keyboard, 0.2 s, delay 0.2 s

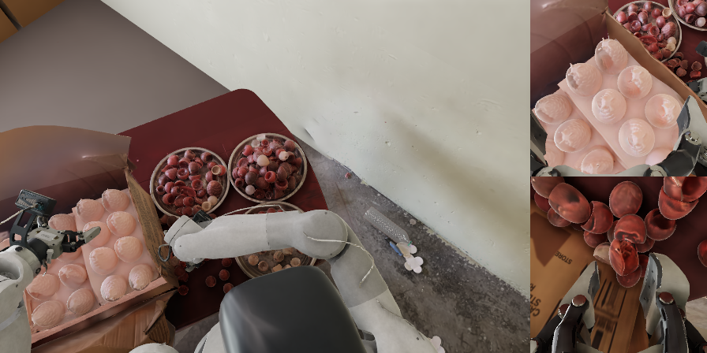R -246 1100 249, -24 97 6, 80 23 -56, 40. L -448 827 278, 24 58 78, 95 2 -30, 126. Camera 1169, -1 91 42, 100 1 0

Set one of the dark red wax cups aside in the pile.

R> a1 f5
